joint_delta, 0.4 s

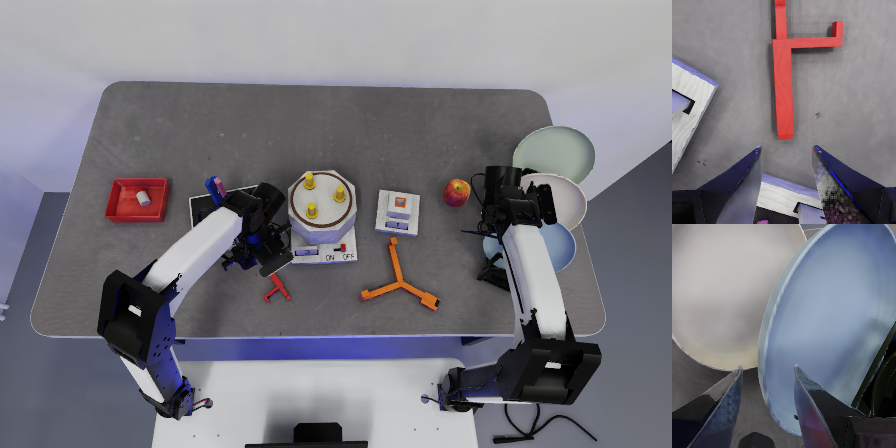R joints -5 88 75 -47 35 75, 361 -436 180, 32 -61 -72, -94 -11 -32, 30. L joints -29 106 83 -65 0 116, 304 132 78, -2 -1 -100, -58 82 0, 31. Camera -1 -6 942, 41 -4 -91, -2 -100 3

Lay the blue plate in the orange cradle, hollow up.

R473522479569477469501 L500500500500500500501
